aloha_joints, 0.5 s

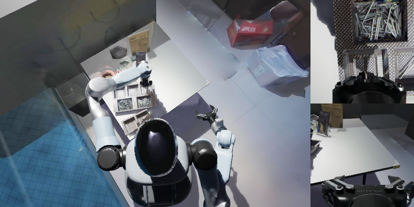R joints -110 77 73 136 17 -31 -38, 308 -337 150, 81 19 -56, 26 -97 4, 104. L joints 148 75 -90 -69 9 -32 56, 533 51 14, 0 0 -100, -1 100 0, 7. Camera -2 -2 1281, 30 -1 -95, -6 -100 -1
[2.576, 1.309, -1.576, -1.203, 0.166, -0.564, 0.971, 0.07, -1.913, 1.348, 1.268, 2.381, 0.295, -0.547, -0.667, 1.00]

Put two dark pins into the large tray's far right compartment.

[2.576, 1.306, -1.578, -1.205, 0.172, -0.571, 0.972, 0.21, -1.913, 1.348, 1.268, 2.381, 0.295, -0.547, -0.667, 1.00]
